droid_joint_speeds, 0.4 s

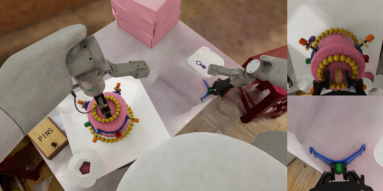R joints 56 87 -99 -82 47 2 39, 328 -467 20, 29 35 -89, 77 -64 0, 16. L joints -141 13 129 -96 -77 49 -58, 358 42 336, 0 -1 -100, -100 2 0, 32. Camera 108 37 897, 37 -19 -91, -47 -89 0

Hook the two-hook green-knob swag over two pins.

[0.19, 0.28, 0.18, -0.35, -0.09, 0.30, 0.23, 0.99, -0.22, 0.09, 0.02, 0.05, 0.09, -0.07, -0.31, 0.55]
